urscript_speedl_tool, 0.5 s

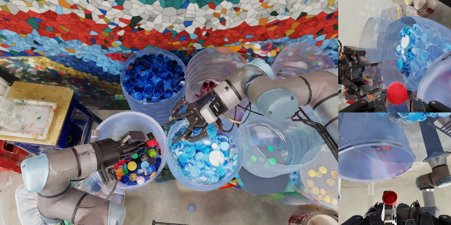R 6 629 193, -80 39 -46, 46 -8 -88, 49. L -65 652 179, 77 50 40, -43 86 -27, 34. Camera 1005, 0 92 38, 100 0 0

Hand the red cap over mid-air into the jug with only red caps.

speedl(in_tool([-0.003, -0.007, 0.018, -0.02, -0.05, -0.06]), a=5) # right
rq_move(111) # right
speedl(in_tool([0.001, -0.010, -0.004, 0.06, -0.01, 0.01]), a=5) # left
rq_move(255) # left
